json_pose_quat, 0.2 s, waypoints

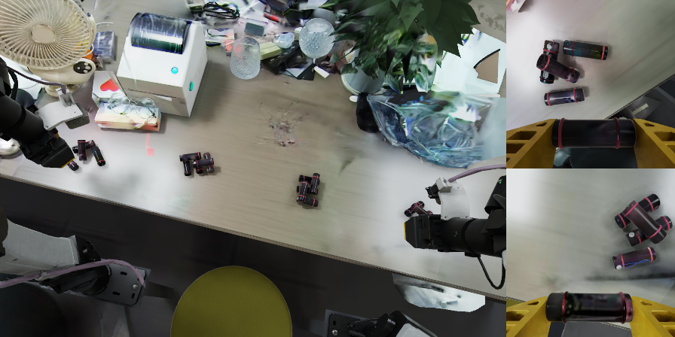R 227 -353 109, 28 10 -95, 23 -97 -3, 50. L 233 437 114, 11 -12 -99, -61 -79 3, 50. Camera 7 1 713, 42 3 -91, 20 -98 6
{"right": {"position": [0.227, -0.353, 0.109], "rotation": [0.034, -0.982, -0.113, -0.146], "gripper": 0.050}, "left": {"position": [0.233, 0.437, 0.114], "rotation": [0.039, 0.945, -0.318, 0.069], "gripper": 0.050}}

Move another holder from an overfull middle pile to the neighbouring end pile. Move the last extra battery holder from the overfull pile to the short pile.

{"right": {"position": [0.235, -0.407, 0.108], "rotation": [0.045, -0.958, -0.228, -0.167], "gripper": 0.039}, "left": {"position": [0.223, 0.490, 0.101], "rotation": [0.032, 0.955, -0.286, 0.076], "gripper": 0.039}}
